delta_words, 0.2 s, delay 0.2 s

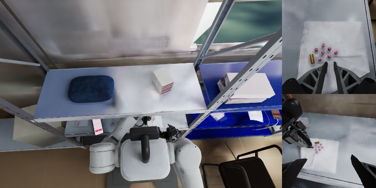R 187 1195 341, -21 58 79, 97 1 25, 82. L 86 1299 438, 49 87 5, 10 0 -99, 16. Camera 1329, 0 88 47, 100 0 0

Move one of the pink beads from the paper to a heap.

L right 3 up 3 cw 2 open 1
